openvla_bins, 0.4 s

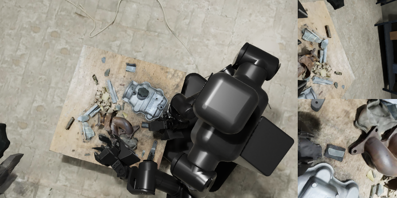R 47 149 1436, -47 14 87, -11 -99 9, 40. L -209 200 1184, -57 -51 64, 72 -69 9, 105. Camera 1472, 0 -10 -100

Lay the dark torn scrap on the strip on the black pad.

129 127 120 128 128 128 0 128 128 128 128 128 128 255
